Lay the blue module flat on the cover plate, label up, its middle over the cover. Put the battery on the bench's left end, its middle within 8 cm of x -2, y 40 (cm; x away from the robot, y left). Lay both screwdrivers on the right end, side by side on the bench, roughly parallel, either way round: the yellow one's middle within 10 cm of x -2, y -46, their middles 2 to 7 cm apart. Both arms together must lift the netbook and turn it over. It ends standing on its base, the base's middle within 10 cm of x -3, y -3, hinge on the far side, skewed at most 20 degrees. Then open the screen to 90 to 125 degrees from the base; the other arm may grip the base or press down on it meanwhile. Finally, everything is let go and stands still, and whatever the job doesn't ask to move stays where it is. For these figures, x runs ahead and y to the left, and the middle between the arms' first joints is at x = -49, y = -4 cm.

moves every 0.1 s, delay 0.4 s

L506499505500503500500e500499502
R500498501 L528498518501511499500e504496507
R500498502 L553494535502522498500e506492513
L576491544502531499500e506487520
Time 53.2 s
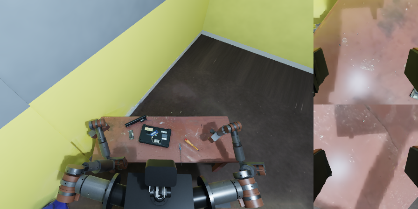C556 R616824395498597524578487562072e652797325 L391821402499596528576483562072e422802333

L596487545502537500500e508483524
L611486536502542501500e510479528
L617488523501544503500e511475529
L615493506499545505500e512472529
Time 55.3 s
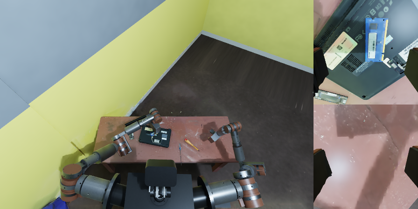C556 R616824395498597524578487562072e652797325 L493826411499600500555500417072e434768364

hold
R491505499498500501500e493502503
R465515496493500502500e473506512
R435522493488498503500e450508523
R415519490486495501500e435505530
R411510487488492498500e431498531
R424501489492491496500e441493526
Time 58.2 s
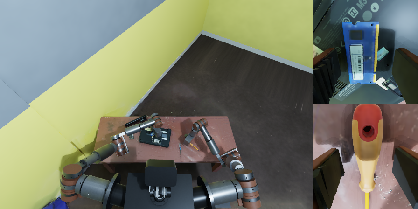C556 R571845392499600500566500575047e619800338 L496838408500600500554500416048e432769365

R500500500500500500492 L500500499500500500492
R500500500500500500492 L499501499500500500492
R500500500500500500492 L499501499500500500492
R500500500500500500492 L500501499499500500492
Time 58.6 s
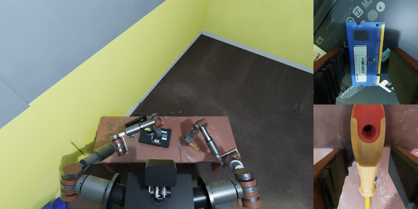C556 R571846391500600500566500575038e619800338 L496838409500600501554501416038e431769365

R500500500500500500492 L501500499499500500492
R500500500500500500492 L500500499500500500495
R500500500500500500492 L500501499500500500495
R500500500500500500492 L500501500500500500506
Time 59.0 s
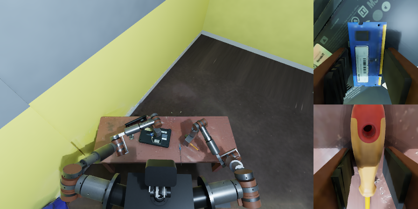C556 R571846391500600500566500575026e619800338 L495838409500600501554501416030e431769365

R500500500500500500495
R500500500500500500495
R500495500500500500506 L500495499
R500490500 L500490499
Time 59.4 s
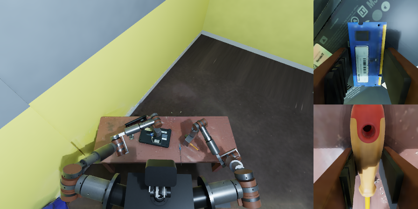C556 R571846391500600500566500575021e619800338 L495838409500600501554501416030e431769365

R500489500 L500489500
R500488501 L500488501
R500488501 L500488501
R500488501 L500488501
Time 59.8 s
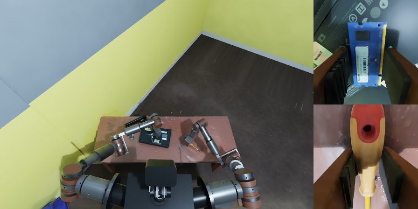C556 R571844391500600499566501575021e619800338 L495837408500600500554500416030e431769366

R499489500 L500488501e497492506
R499489501 L500488501e497492506
R500493501 L499493501
R500498500
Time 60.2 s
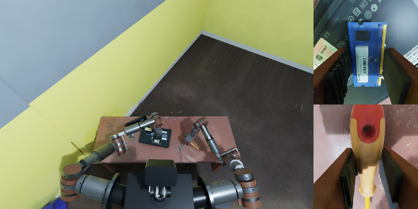C556 R571839391500600499566501575021e619798340 L496832407499600500553500415030e431767367

hold
hold
hold
L499500500500497499500e499504498
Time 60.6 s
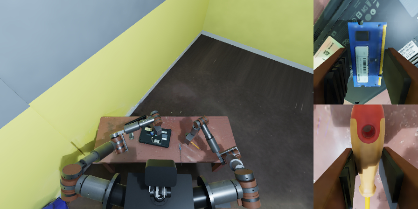C556 R571836391500600499566501575021e619797341 L496829408500600500554500416030e430766368

L493501501500489498500e495514493
L482502502500478497500e491527487
L468503504499468496500e487538479
L452507505499460496500e484543473
L437512504499454498500e483543468
L425516499498452500500e484540466
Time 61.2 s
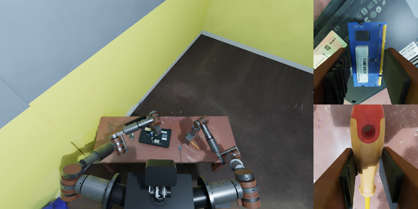C556 R571836391500600499566501575021e619797341 L492828408502600501568499427030e428772364

L423517492497455502500e485534467
L433515489497464503500e489525473
L459510491498478502500e494515483
L485505496499492501500e497506493
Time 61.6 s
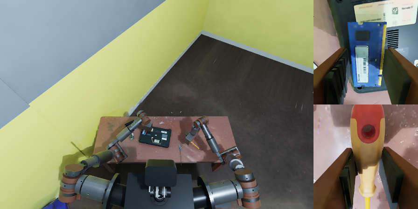C556 R571836391500600499566501575021e619797341 L466832411504600503599497486030e421788353

L498501499
hold
hold
hold
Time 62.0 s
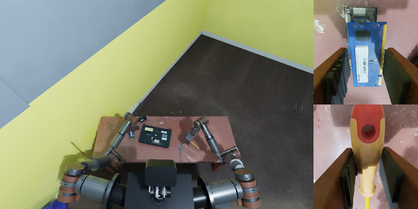C556 R571836391500600499566501575021e619797341 L445837408499600500597501523030e417797345

R523504511500508499500e514498501
R576508534499526499500e544491502
R616504548500538500500e565483502
R598497536501530500500e554483500
R544497514500512499500e523491500
R509500502
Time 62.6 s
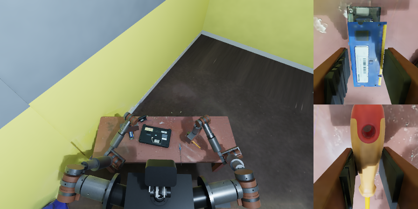C556 R585837398500600499578501562021e626796342 L445837408499600500597501523030e417797345

hold
hold
hold
R500504500 L500505500
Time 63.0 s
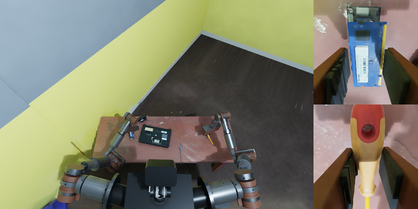C556 R611837407500600499592500539021e641792342 L445837408499600500597501523030e417797344

R500509500 L500509500
R500511500 L499510499
R500511500 L499511499e484503502
R500510499 L500511500e482502504
R500510499 L497510501
R500510500 L499509500
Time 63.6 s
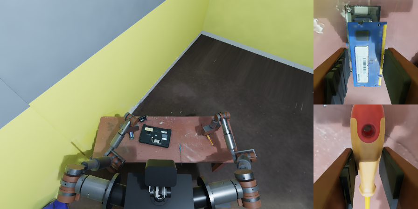C556 R610840407500600500592500539021e641792341 L446839408500600500597500523030e416797344

R500508500 L500508499
R500504499500500500514 L500505499500500500514e492501501
R500501499500500500510 L500501500500500500512e492500502
hold
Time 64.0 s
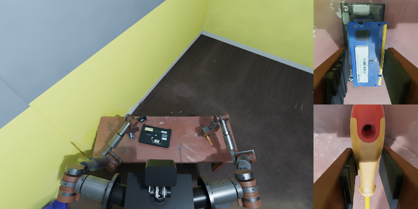C556 R610844407500600500592500539021e640793340 L446844408500600500597500523030e412798345

hold
hold
hold
R500496500 L500496500
